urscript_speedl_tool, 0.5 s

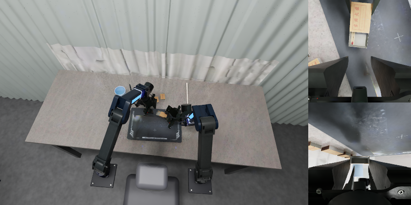R 80 1082 485, -70 61 38, -46 2 -89, 37. L -7 1076 524, 35 93 -13, -38 1 -92, 41. Camera 1161, 0 88 48, 100 0 0

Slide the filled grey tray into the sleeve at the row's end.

speedl(in_tool([0.005, 0.016, -0.005, -0.09, 0.00, -0.06]), a=5) # right
rq_move(177) # right
speedl(in_tool([0.001, -0.003, 0.003, 0.00, 0.00, 0.01]), a=5) # left
rq_move(130) # left
